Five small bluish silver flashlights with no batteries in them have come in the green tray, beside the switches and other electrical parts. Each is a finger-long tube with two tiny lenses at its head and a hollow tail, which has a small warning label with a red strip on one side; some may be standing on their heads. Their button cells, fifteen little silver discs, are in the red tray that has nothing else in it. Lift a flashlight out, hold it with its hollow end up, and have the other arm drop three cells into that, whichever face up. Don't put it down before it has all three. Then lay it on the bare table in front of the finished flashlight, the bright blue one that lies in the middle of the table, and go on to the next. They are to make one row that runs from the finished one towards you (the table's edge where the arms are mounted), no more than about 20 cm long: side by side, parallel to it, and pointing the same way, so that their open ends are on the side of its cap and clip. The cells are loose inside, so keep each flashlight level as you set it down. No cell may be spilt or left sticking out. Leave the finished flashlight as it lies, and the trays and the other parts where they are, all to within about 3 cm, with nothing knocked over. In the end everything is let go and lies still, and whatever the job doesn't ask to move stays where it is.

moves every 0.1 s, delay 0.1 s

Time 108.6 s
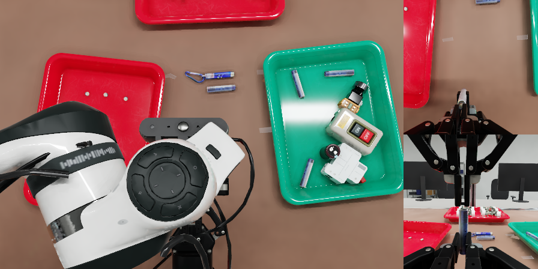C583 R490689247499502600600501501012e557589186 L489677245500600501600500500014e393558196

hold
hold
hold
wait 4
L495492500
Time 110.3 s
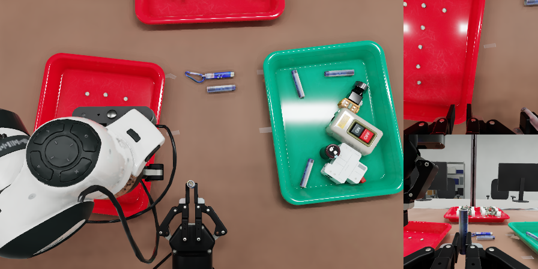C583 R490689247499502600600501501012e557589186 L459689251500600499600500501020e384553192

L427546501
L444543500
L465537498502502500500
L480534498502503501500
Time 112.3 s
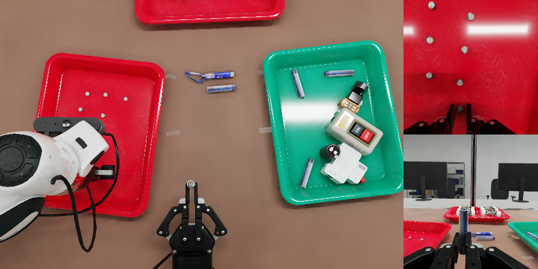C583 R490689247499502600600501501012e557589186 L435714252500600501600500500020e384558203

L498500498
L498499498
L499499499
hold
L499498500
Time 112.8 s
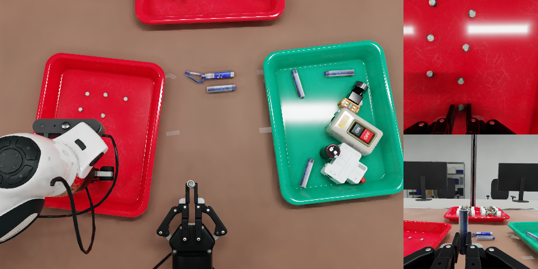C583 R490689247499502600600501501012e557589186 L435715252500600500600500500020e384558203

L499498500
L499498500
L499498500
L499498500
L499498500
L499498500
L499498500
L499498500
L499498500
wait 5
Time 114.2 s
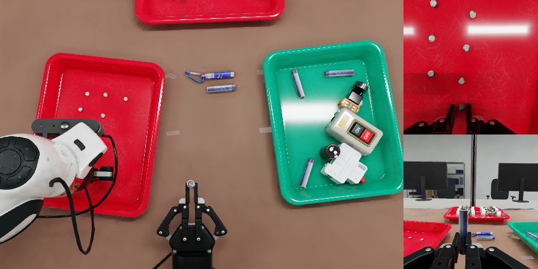C583 R490689247499502600600501501012e557589186 L435714252500600501600500500020e384558202

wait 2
L500502500
L500503500
L500503500
L500504501
L501503501
L501503501
L501503501
L501503501
L501503501
L501503501
L501503501
L501503501
L501503501
L502503500
L502503500
L502502500
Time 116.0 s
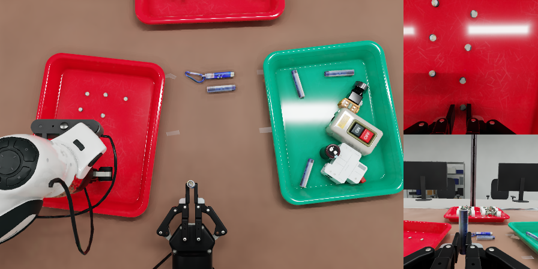C583 R490689247499502600600501501012e557589186 L434714252499600501600501500020e384558202

L502502501
L501500501
L501500502
L501499502
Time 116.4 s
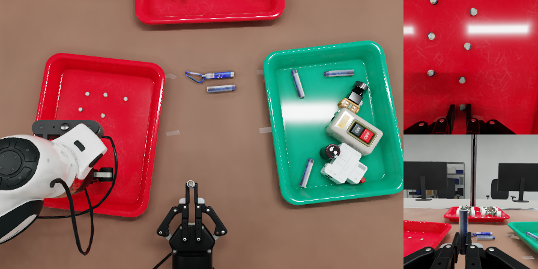C583 R490689247499502600600501501012e557589186 L434715251500600501600500500020e384558203

L501499502
L501499502
hold
hold
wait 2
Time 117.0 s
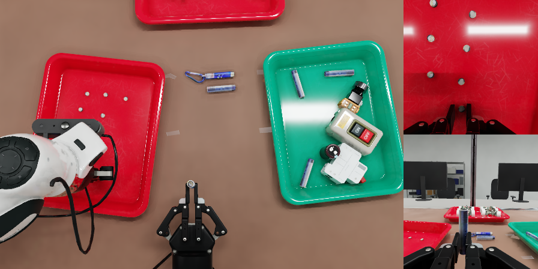C583 R490689247499502600600501501012e557589186 L435715252500600501600500500020e384558203

hold
L500500499500500500482
L500500499500500500482
L500500499500500500484
L500500499500500500495
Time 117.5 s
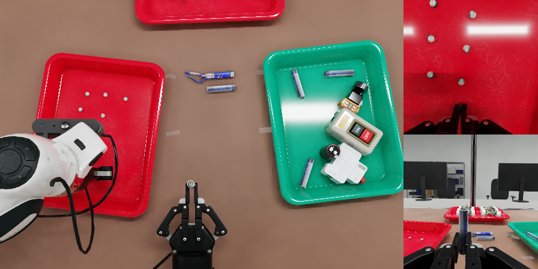C583 R490689247499502600600501501012e557589186 L435715252500600501600500500008e384558203

L500500499500500500495
L500500499500500500495
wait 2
L500490499
L501480499
L511458498
L520436497
L540422494
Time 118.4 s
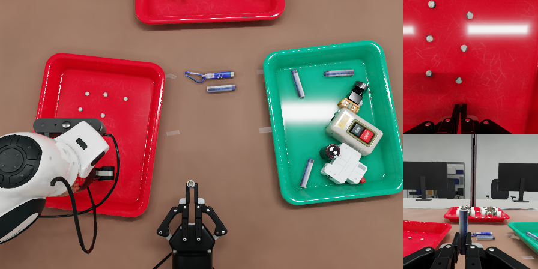C583 R490689247499502600600501501012e557589186 L437712252500600500600500501008e384557200

L554416491
L565419488
L572426486
L577432485
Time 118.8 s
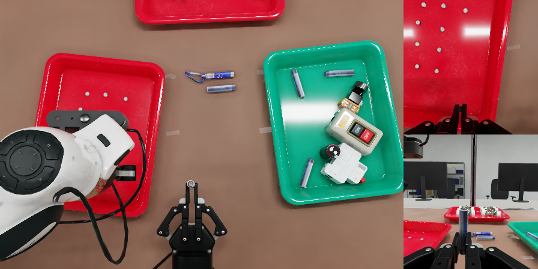C583 R490689247499502600600501501012e557589186 L453689251499600502600501499008e382552189

L579435485497499499493
L575452487497499498493
L572469490496499498493
L556497494496499499493
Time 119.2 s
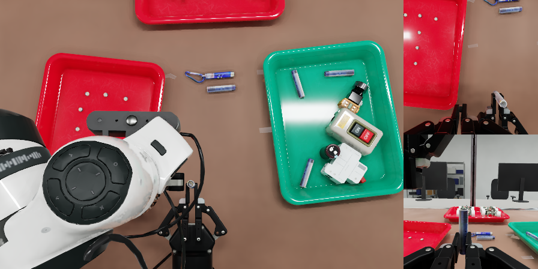C583 R490689247499502600600501501012e557589186 L475670247499600504600501499008e385552186

L542518498496499500493
L528527501497500500493
L519526502
L514517503
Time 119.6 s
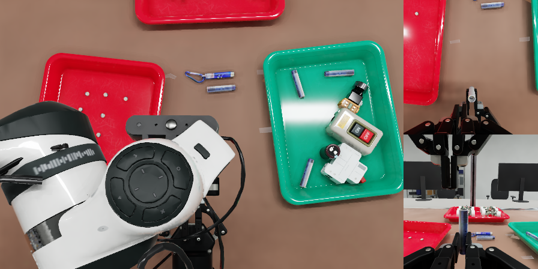C583 R490689247499502600600501501012e557589186 L486673245499600501600501500008e391555192

L512509503
L510503503
L509500502
L507499502
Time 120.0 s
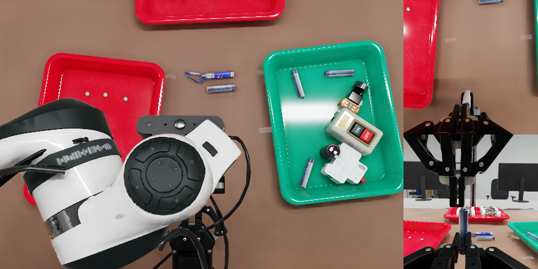C583 R490689247499502600600501501012e557589186 L488677246499600500600501500008e393558196

L506498502
L506498502
L506498502
L506498502
L505499502
L504500501
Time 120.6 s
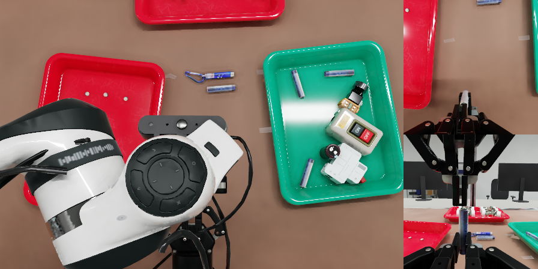C583 R490689247499502600600501501012e557589186 L489677246500600501600500500008e393558196

L502501501
hold
hold
hold
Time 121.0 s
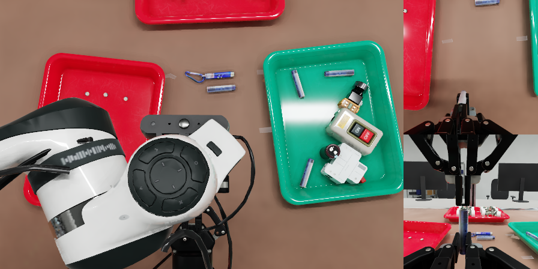C583 R490689247499502600600501501012e557589186 L490677246500600501600500500008e394558196

hold
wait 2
L500499499500500500514
L500499499500500500513
L500499499500500500513
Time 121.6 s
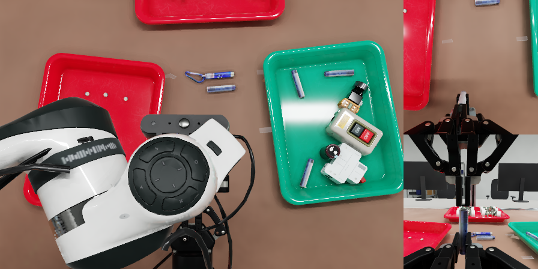C583 R490689247499502600600501501012e557589186 L490677246500600501600500500013e394558196

hold
hold
hold
hold
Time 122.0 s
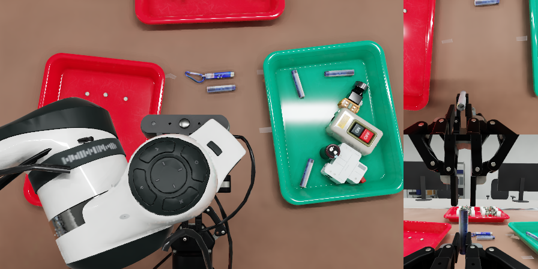C583 R490689247499502600600501501012e557589186 L490677246500600501600500500021e394558196

hold
L494491500
L489484500
R502500505492500500490 L468483505
R505501510483500500490 L446484509
R508501519469500500490 L423502515
R512496527457499501490 L408520517
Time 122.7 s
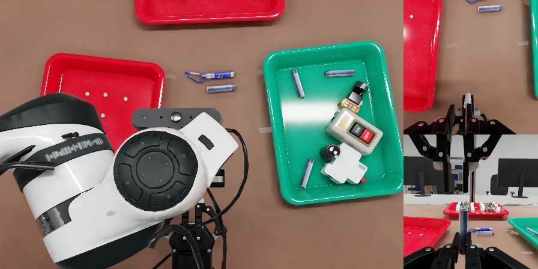C583 R490692247500509600600500500012e559586188 L485674249500600502600500500021e391557195

R517489530451496500490 L402535517
R522484530449493501490 L403544515
R526484525450489500490 L406546514
R527489520452486499490 L409544514
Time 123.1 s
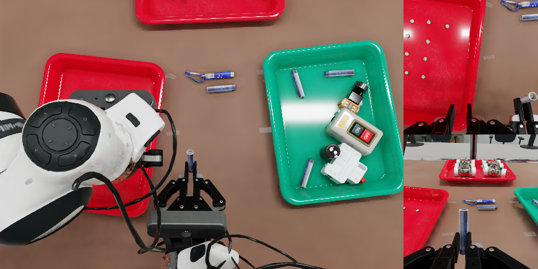C583 R490693258500556583600500501012e575572198 L459684257499600502600501500021e384553192

R524494514459483497490 L414542513
R520497511464481497490 L418542513
R515500508470479496490 L436541508
R512500506474477496490 L453543504
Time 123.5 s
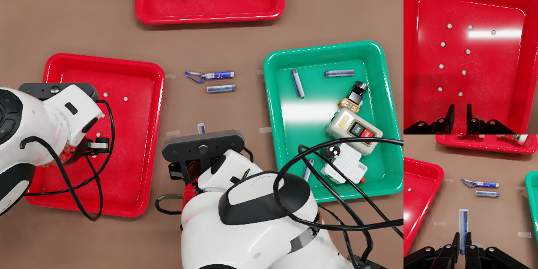C583 R497691266493586550599499515012e591564206 L434697264499600501600501501021e380554196

R509499508477474495490 L473540500
R507500510478472495490 L486536498
R505501516480467494490 L493529497
R505501522481463492490 L495522497
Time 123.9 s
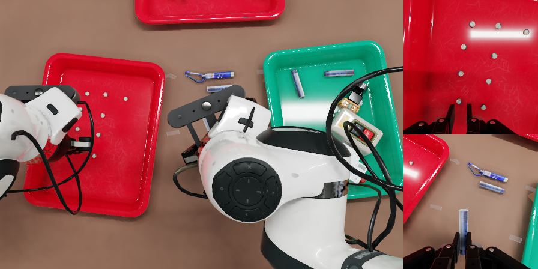C583 R501691269491596525591498541012e599565213 L426708265500600501600500501021e379556202

R505502526484458492490 L495515498
R504501529485455492490 L496511499
R504503531489452493490 L497508500
R505505532491451494490 L497506500
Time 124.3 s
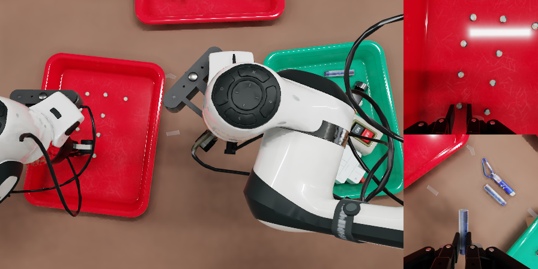C583 R506691277497600507565496576012e603572223 L425713264500600501600500499021e380558205

R505512533494451496490 L498505500
R507519535496450498490 L498504499
R507527531499457499490 L498504499
R506533527500464500490 L498503499
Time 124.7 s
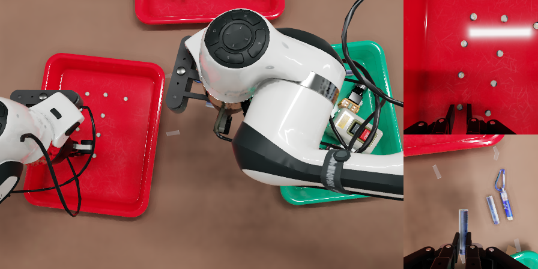C583 R508695285501600499520501598012e603581231 L425713264500600501600500499021e380559206

R503536519501477501490 L498503500
R501536514501487501490 L498503499
R499530511502494502490 L499503499
R498525512503496502490 L499502499
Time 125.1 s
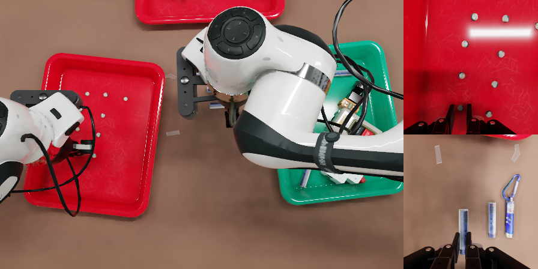C583 R510706288503600497497503600012e603589236 L425714265500600501600500500021e380559206

R497518512504497502490
R497512512504497502490
R496508511504498501490
R497505511505498501490
